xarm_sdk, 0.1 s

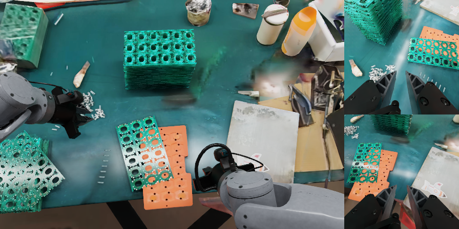R 290 -125 112, 46 18 -87, 37 -93 1, 22. L 390 227 109, 30 -38 -88, -83 -55 -5, 20. Camera 101 -39 858, 40 5 -92, 12 -99 0
right.set_servo_cartesian([290.4, -124.7, 111.6, 179.4, -29.3, 22.3])
right.set_gripper_position(228)
left.set_servo_cartesian([389.8, 226.8, 108.7, -176.8, -28.7, -58.2])
left.set_gripper_position(204)

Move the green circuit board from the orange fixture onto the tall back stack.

right.set_servo_cartesian([280.7, -85.5, 96.9, 179.9, -27.3, 23.5])
right.set_gripper_position(226)
left.set_servo_cartesian([396.3, 202.7, 95.9, -177.7, -26.7, -60.8])
left.set_gripper_position(193)
